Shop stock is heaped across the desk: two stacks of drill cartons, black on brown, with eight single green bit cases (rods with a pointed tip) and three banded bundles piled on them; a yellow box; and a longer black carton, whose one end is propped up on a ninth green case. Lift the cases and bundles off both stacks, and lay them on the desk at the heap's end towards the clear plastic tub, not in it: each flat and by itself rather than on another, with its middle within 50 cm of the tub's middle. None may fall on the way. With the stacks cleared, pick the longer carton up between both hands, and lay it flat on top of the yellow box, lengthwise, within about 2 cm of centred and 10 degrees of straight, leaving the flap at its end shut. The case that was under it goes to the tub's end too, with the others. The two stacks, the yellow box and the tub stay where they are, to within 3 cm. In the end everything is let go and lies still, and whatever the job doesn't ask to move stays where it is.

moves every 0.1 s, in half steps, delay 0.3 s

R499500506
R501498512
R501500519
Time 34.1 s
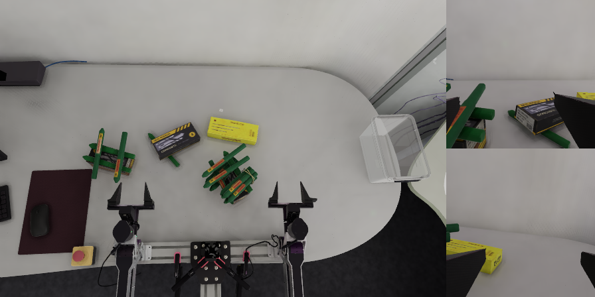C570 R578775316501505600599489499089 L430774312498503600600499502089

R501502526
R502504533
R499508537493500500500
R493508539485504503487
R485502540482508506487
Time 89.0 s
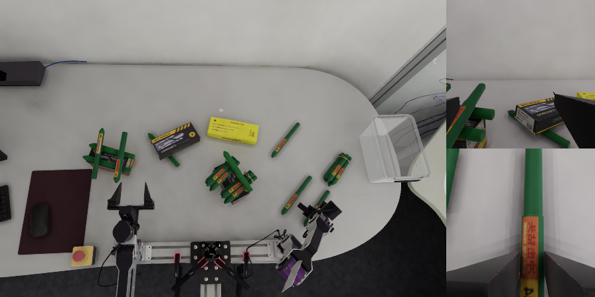C570 R615822293525591532578500438021 L430774312498503600600499502089

R502502499500502500514
R502502499500500500513
R500502500500500500511
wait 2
R498504497
R498492497
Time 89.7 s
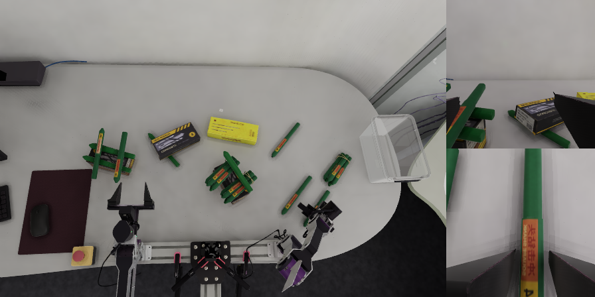C570 R616822293526591532578499438032 L430774312498503600600499502089

R497480495
R495458496
R494442499
R483434507502492499500
R469432512502486499500
R451446520502478499500
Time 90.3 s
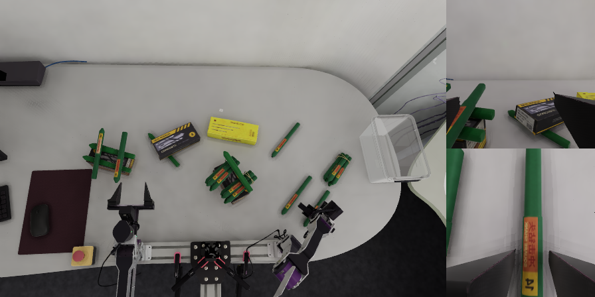C570 R615816292525592531578500438032 L430774312498503600600499502089

R441458527503474498500
R438468527502472499500
R435470526500472500507
R431470527500470500507
R432472526500470500500
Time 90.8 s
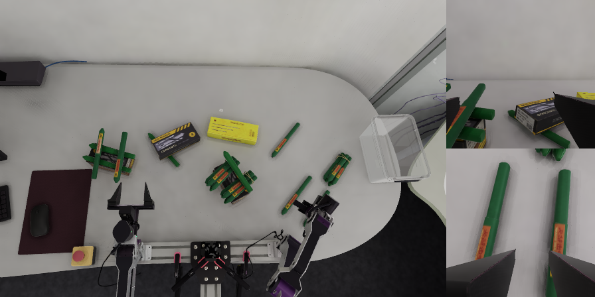C570 R604804297519591535588500452032 L430774312498503600600499502089

R432474526499470498500
R432474526499470498500
R432474526500470500500
R433476523498470501500
R433476523497470500500
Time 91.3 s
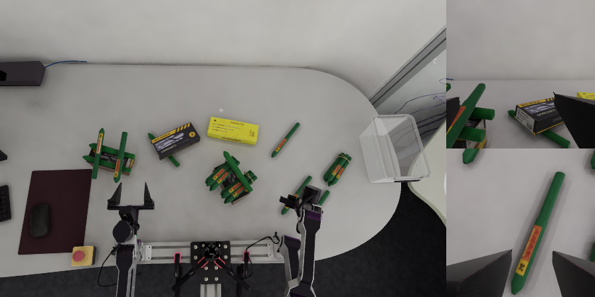C570 R588797304511591540596500473039 L430774312498503600600499502089

R435476522496472498500
R433476523496470498500
R431478524497470500500
R436478523497472500500
R436478523497472500500
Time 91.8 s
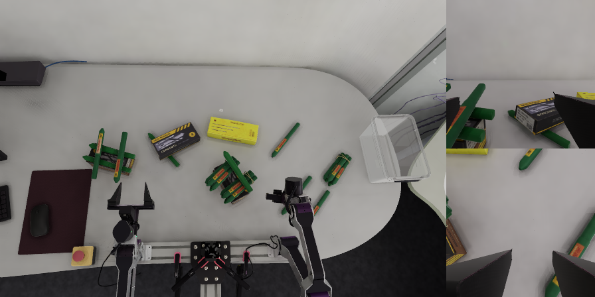C570 R572790310501591542600500497039 L430774312498503600600499502089

R434476525496472498500
R435478522496472498500
R433478523496470498500
R433478523496470498500
R434478525497472500500
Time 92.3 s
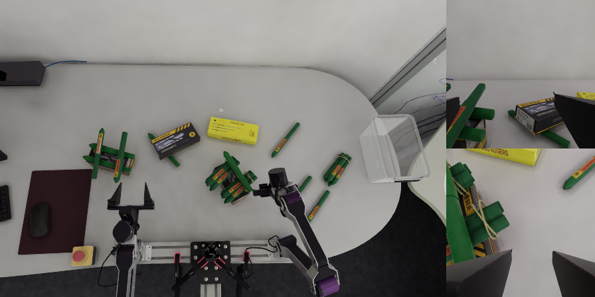C570 R557784316492591542598500519039 L430774312498503600600499502089

R434480525497472500500
R437480522496474498500
R445484519496478498500
R459490514496482498500
R468500513496486498500
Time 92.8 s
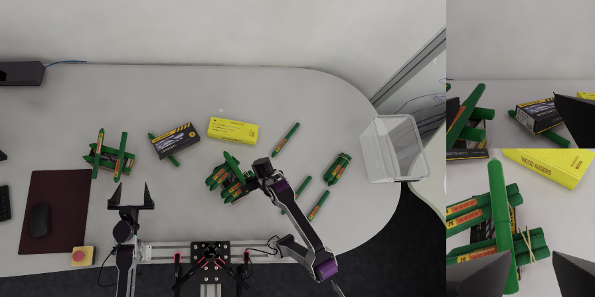C570 R541777322483591539591500542039 L430774312498503600600499502089

R474508511496490498500
R477512509497492500500
R480512507497492500500
R483510507499492498500
R487508506
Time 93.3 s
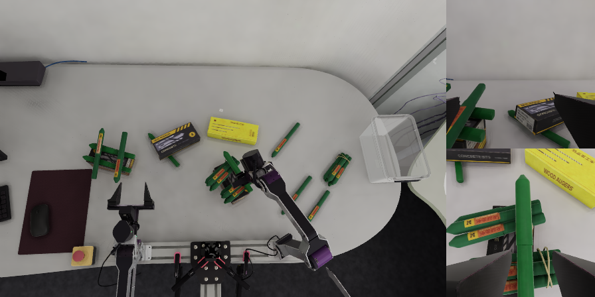C570 R533776326479591535586500551039 L430774312498503600600499502089

R491512504
R493514505
R495518503
R498518501
R499514498
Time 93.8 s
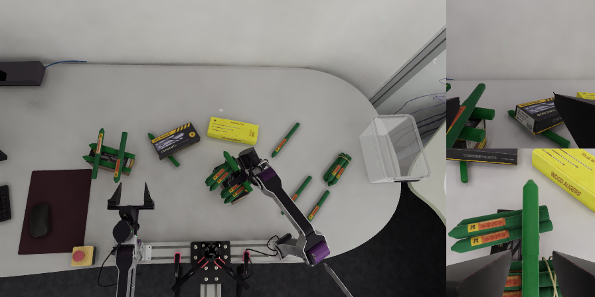C570 R530777328478591535584500554039 L430774312498503600600499502089

R500508497
R499506498
R502506499
R500506497
R502504499
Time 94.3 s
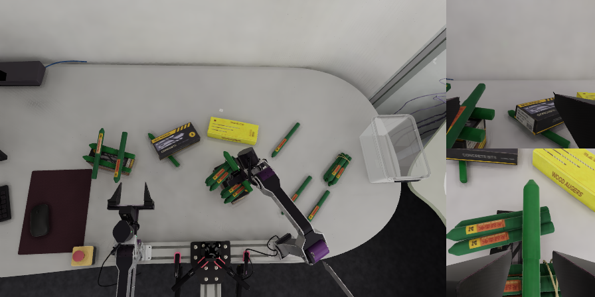C570 R530779328478591535584500554039 L430774312498503600600499502089

R502506499
R502506499
R502504499
R500504497
R500506497
R502506499
R502504499
R498522501
R498538504497498500500
R496554505
R496560505
R498552504
R501542502
R501530502
R501524502
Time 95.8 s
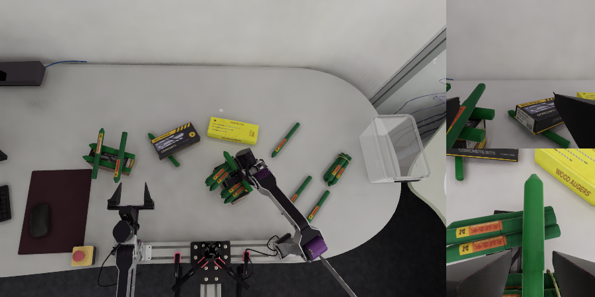C570 R528788330477591535583500555039 L430774312498503600600499502089

R500516500499500498461
R502512499499500498461
R500508497499500498475
R502508496497500500477
R503508498497500500477
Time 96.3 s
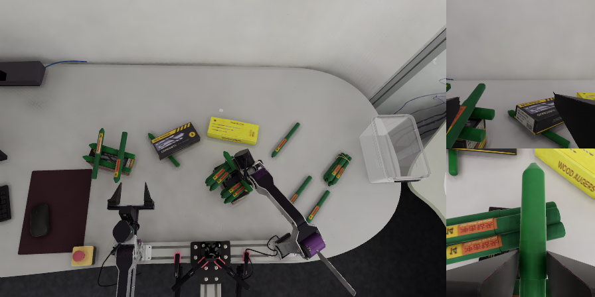C570 R528791331477591535584500555024 L430774312498503600600499502089

R503508498499500498477
R502494496
R504482495
R506460491
R505440494
R504430495
R504432492
R504458495
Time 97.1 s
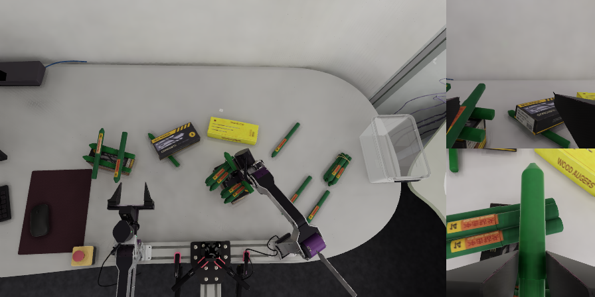C570 R529787329479592533584500555024 L430774312498503600600499502089

R500480500
R500496500
hold
hold
R517504507500510500490
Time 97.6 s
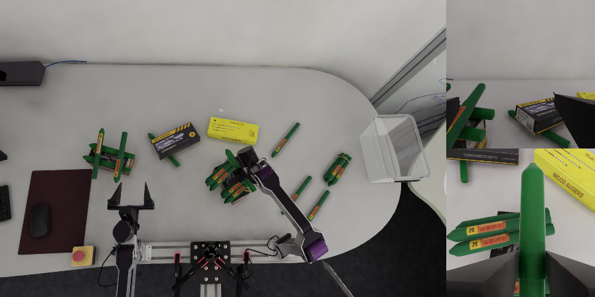C570 R530778329478591534584500555024 L430774312498503600600499502089

R535510515500520500490
R555520525500532500490
R562524529500536500490
R566526531500538500490
R566526531500538500490
R568528533500538500490
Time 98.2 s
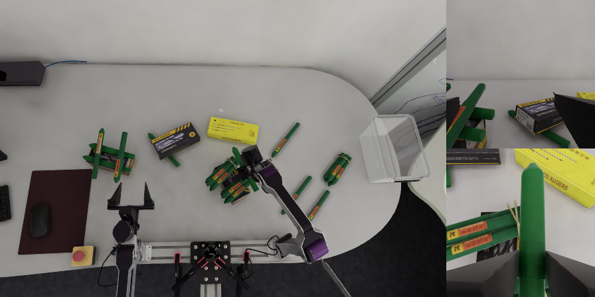C570 R538782332484592537592500540024 L430774312498503600600499502089

R566530531500538500490
R566534531499538498490
R565536530499538498490
R564536531499538498490
R564538528499536498490
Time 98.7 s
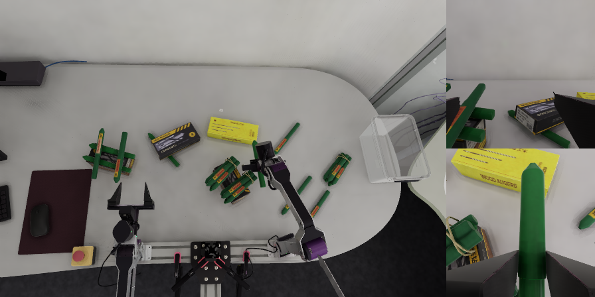C570 R553787340496591541600500509024 L430774312498503600600499502089

R564538528500536500490
R564540528500536500490
R564542528497536500490
R562544529497536500490
R561542530499536498490
